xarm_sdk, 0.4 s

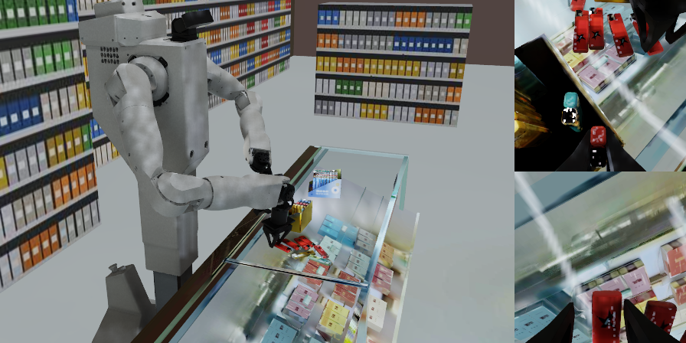R 453 -66 17, -14 7 -99, 43 90 0, 40. L 411 93 69, 53 -51 -68, -69 -72 0, 10. Camera 962 -1655 891, -32 88 -34, 94 34 0
right.set_servo_cartesian([453.3, -66.1, 16.8, -179.9, -8.8, 154.2])
right.set_gripper_position(375)
left.set_servo_cartesian([411.2, 92.6, 69.3, -179.8, -47.2, -43.8])
left.set_gripper_position(93)

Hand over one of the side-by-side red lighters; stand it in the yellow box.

right.set_servo_cartesian([453.2, -63.7, 11.5, -180.1, -9.1, 154.7])
right.set_gripper_position(364)
left.set_servo_cartesian([411.7, 91.2, 64.9, -180.2, -46.9, -43.5])
left.set_gripper_position(209)
